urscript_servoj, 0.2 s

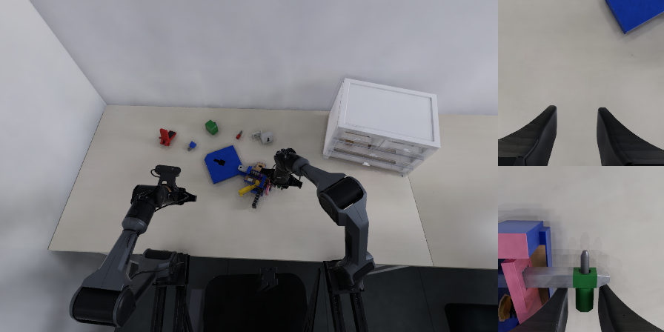R joints 27 117 -76 1 52 53, 316 -84 37, 0 1 -100, -36 -93 -1, 22. L joints -8 59 -35 -2 49 4, 216 276 164, 37 -4 -93, -12 -99 0, 29. Camera -93 13 992, 46 2 -89, 3 -100 -1
servoj([0.4644, 2.0489, -1.3195, 0.0227, 0.9027, 0.9319]) # right
rq_move(199) # right
servoj([-0.1325, 1.0335, -0.6129, -0.0336, 0.8497, 0.0774]) # left
rq_move(179) # left

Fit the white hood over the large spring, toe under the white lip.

servoj([0.4639, 2.0116, -1.3531, 0.0220, 0.9735, 0.9279]) # right
servoj([-0.0953, 1.1984, -0.7509, -0.1178, 0.8563, 0.2891]) # left
rq_move(177) # left
